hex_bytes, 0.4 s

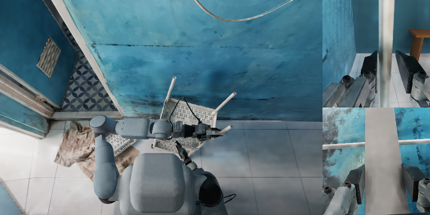R 123 1255 234, -50 1 87, 9 -99 6, 44. L 310 881 212, 100 5 -5, -4 -3 -100, 24. Camera 1574, 1 93 37, 100 -1 0

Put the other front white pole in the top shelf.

800800800800800800FFF8517F98097FE7F97E9FFF
